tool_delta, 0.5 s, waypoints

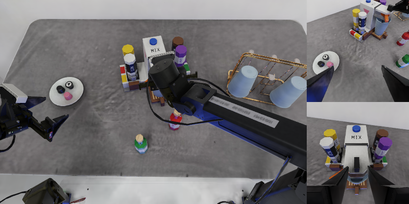R 26 531 380, -15 57 81, 98 -1 18, 34. L -290 503 240, 46 61 64, 82 -2 -58, 94. Camera 726, -1 89 46, 100 1 0

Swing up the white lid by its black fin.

R503497512501501499466 L500500500500500500500
